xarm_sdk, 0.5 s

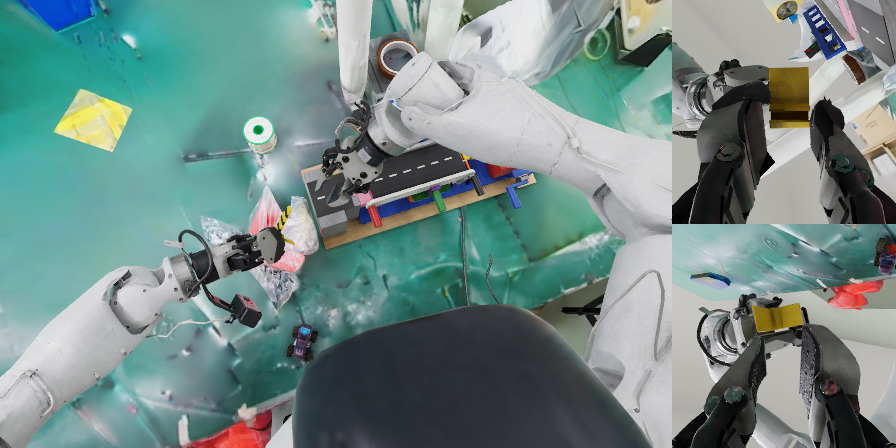R 425 -15 261, -20 69 -69, -71 -59 -38, 22. L 373 91 228, 19 -96 -20, 50 27 -82, 24. Camera 193 25 1044, 21 -5 -98, -25 -97 0
right.set_servo_cartesian([424.7, -14.7, 260.9, -151.5, 37.8, -31.9])
right.set_gripper_position(154)
left.set_servo_cartesian([373.2, 91.3, 228.0, -103.9, 32.0, -176.3])
left.set_gripper_position(173)

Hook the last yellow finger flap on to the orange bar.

right.set_servo_cartesian([423.2, 9.6, 262.2, -141.6, 40.0, -16.5])
right.set_gripper_position(155)
left.set_servo_cartesian([373.2, 91.3, 228.0, -104.0, 32.0, -176.3])
left.set_gripper_position(0)
